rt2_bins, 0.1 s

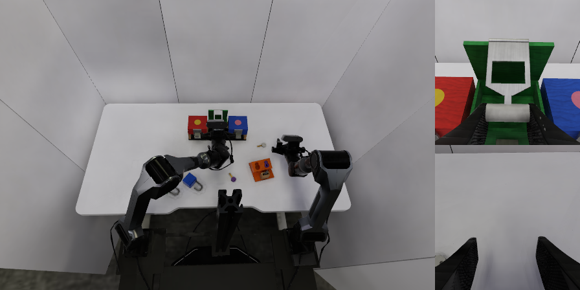R 424 -311 67, 88 -1 -48, -1 -100 0, 52. L 447 2 155, 91 0 -41, -1 -100 0, 34. Camera -140 27 1003, 50 -2 -86, -1 -100 2

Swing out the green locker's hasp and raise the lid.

0 128 128 128 128 128 128 124 140 128 125 128 128 128 255
